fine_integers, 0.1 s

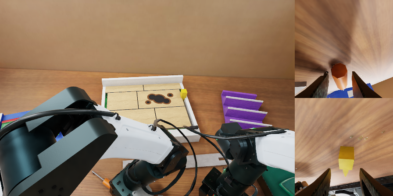R 158 -160 39, -21 30 -93, -68 -73 -7, 45. L 205 84 20, 5 53 -85, -81 52 27, 33. Camera -19 8 590, 72 0 -69, 3 -100 3
15806,-15951,3883,-27059,10496,4612,4510,20458,8372,2029,-12359,24749,6698,3318

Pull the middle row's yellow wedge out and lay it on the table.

16001,-16017,6457,-26590,9838,2262,4559,20445,8370,2034,-12365,24754,6701,3218
